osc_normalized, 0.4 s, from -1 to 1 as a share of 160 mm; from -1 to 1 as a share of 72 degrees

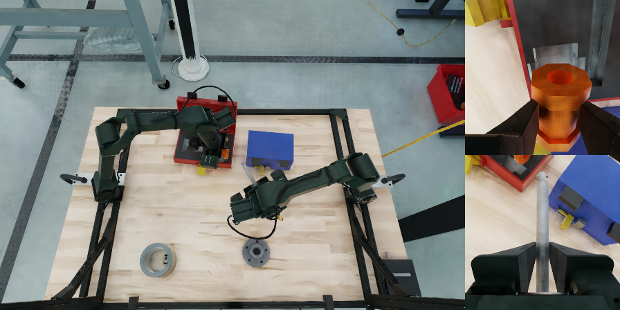R 4 -74 129, 59 11 -80, 46 -86 23, 14. L 149 47 83, -2 -27 -96, 98 -21 4, 28. Camera -304 10 1007, 43 -1 -90, 0 -100 1

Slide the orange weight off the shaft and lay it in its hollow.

[0.000, -0.004, 0.009, 0.000, 0.000, 0.000, 1.00, 0.019, 0.011, -0.099, 0.003, 0.007, 0.045, 1.00]
